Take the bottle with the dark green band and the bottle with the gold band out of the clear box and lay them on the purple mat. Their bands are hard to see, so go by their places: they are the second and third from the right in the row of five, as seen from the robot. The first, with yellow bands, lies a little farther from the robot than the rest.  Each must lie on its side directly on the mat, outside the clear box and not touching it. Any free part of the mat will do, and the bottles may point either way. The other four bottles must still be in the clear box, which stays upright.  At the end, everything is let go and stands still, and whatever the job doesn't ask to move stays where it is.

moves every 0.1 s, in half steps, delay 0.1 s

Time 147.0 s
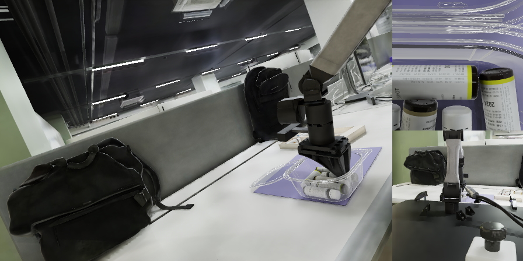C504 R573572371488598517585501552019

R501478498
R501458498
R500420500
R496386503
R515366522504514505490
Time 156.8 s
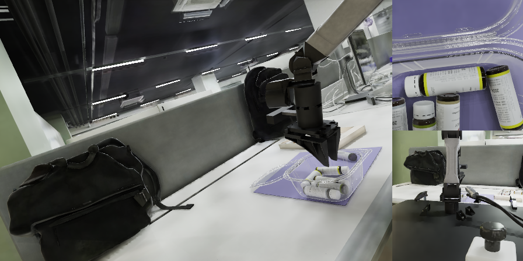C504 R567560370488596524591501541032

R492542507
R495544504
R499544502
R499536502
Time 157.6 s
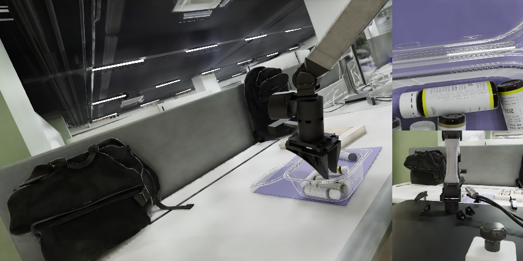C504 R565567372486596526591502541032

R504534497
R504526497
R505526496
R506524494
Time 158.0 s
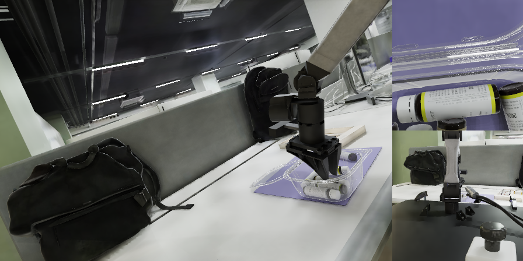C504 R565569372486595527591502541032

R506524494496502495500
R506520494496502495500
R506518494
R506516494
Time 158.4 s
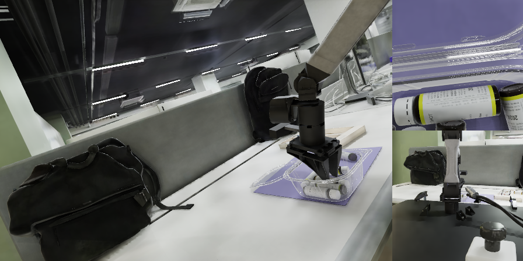C504 R565571372487596526591501541032

R505510496
hold
hold
hold
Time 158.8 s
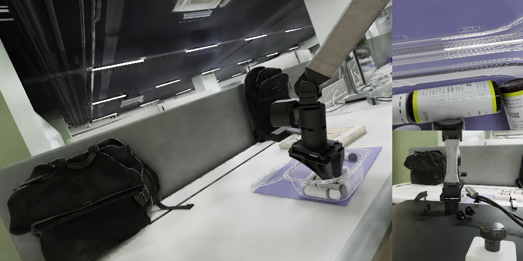C504 R566572372488596525592501540032

hold
R500498500500500500467
R500498500500500500467
R500498500500500500480
R500498500500500500481
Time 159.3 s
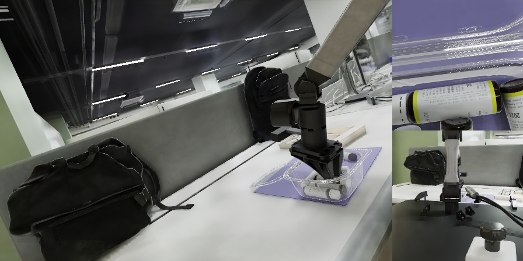C504 R566572372488596525592501540019

R500498500500500500481
R500498500500500500482
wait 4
R500478500
R500456500
R499416502
R495380504
R507360533504510505490
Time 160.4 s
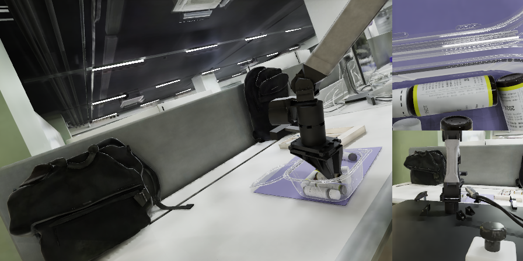C504 R566568371490597523592500540019

R524358557504518505490
R540398572502522501490
R556438577497522498490
R557474570492518493490
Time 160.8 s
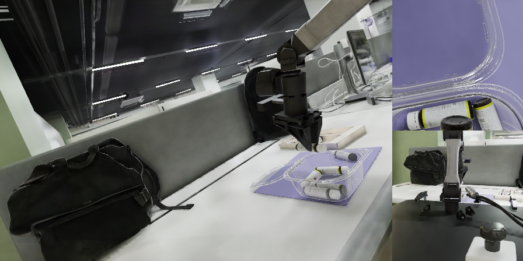C504 R567547384487594530595503530019

R542498544489510491490
R534506546492508493490
R533500555495508497490
R532494575497510501490
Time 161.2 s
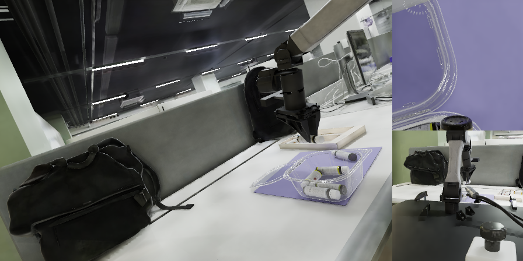C504 R572548392492596527597501524019

R529494567499510502490
R530502565498510499490
R531510560497508498490
R530514574497510501490
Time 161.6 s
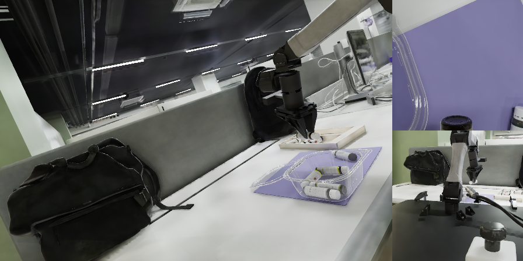C504 R576548403494596528599501516019

R527512558497508501490
R531526551497510501490
R527540547497510501490
R523554554497512501490
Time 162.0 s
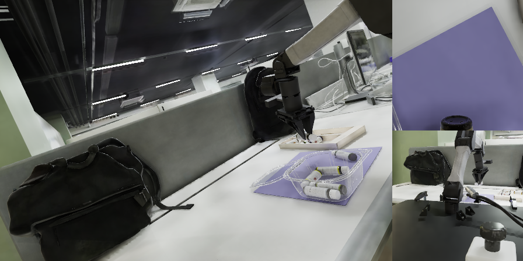C504 R580552413497596528600501509019

R515544547501510503490
R508544539503508502490
R503540527507508504490
R499544522507508504490
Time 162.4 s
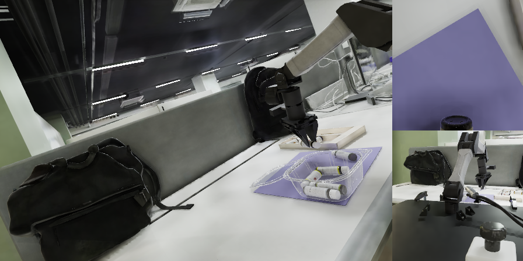C504 R583560418499597526600500505019

R502550517503508502490
R502538517503506502490
R504534518505504503490
R506530515503504502490
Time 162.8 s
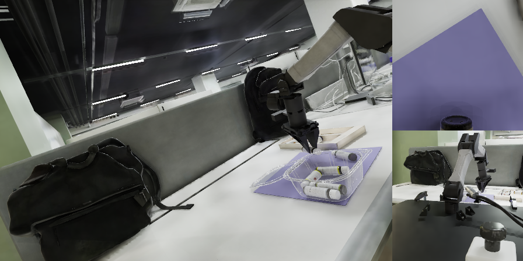C504 R582566418499597526600500503019

R505528512
R504526514
R507526513
R507530508
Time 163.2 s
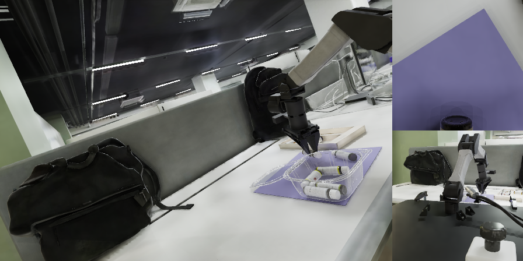C504 R582569418498596527600501503019

R508528507
R508522507
R507516508
R508512511
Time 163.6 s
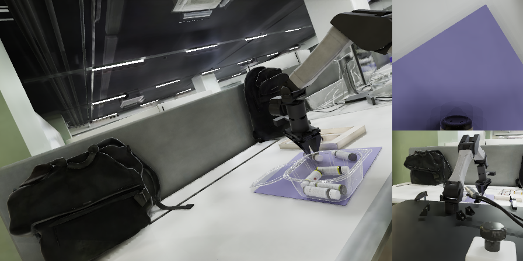C504 R582572418498596527600501503019

R509510509
R508510507
R507506504
R503502502
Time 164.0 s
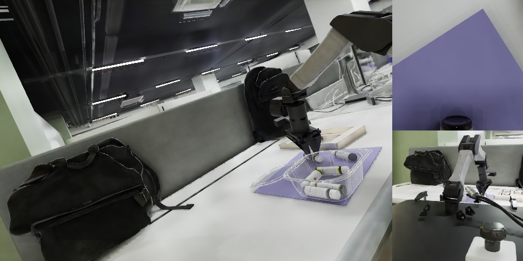C504 R583573419498596527600501502019

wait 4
R501502498500500500516
R501502498500500500516
R501502498500500500515
hold
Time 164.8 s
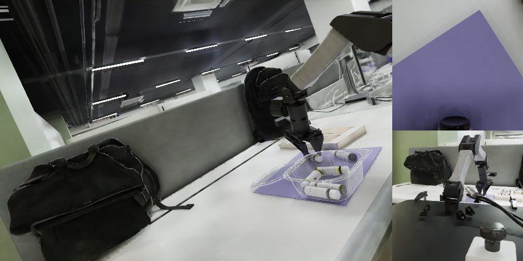C504 R583573419498596527600501501034

hold
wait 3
R498474499
R498452499
R502412492
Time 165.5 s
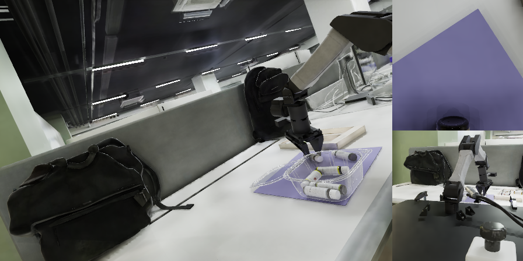C504 R583573419499596526600501501033

R502374488
R511348472
R518330455
R516360459
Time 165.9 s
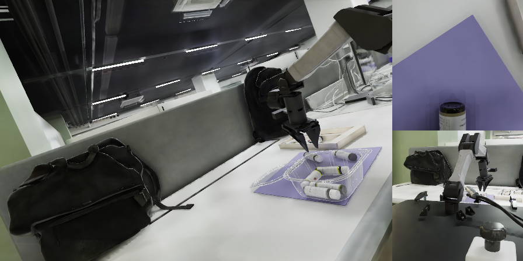C504 R584562418499597526600501501033

R512402470
R507446479
R505472482
R503476486
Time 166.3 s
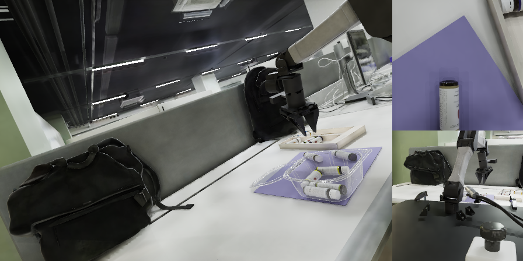C504 R585550415498596527600501501033

R502474492
R500474496
R498474499
R497478501
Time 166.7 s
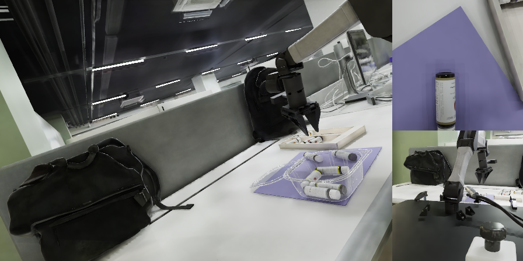C504 R586549414499597525600500501033

R499482502
R498488503
R499496502
hold
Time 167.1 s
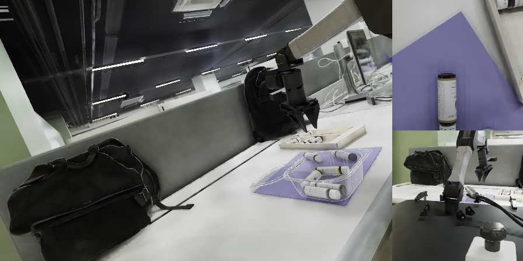C504 R586546414498596527600501501033

R500504500
R500504500
R500504500
R500504500
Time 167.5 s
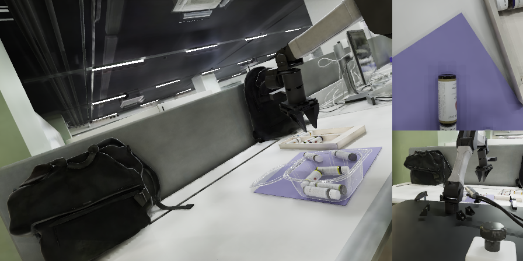C504 R586546414498596527600501501033

R500504500
R500504500
R500504500
R500504500
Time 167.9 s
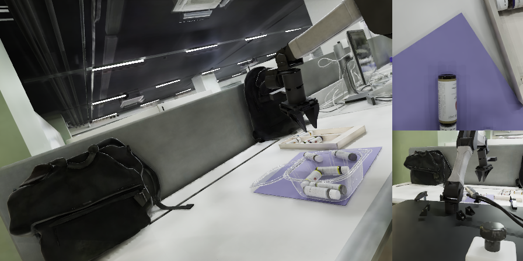C504 R586546414498596527600501501033

R500504500
R500504500
R500504500
R500504500
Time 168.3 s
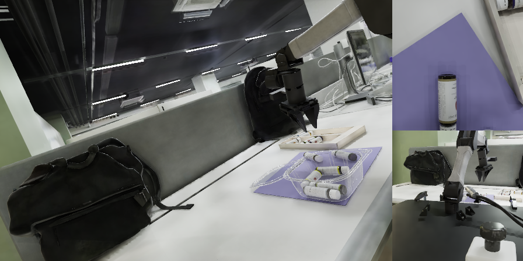C504 R586546414498596527600501501033

hold
hold
R500504500
done
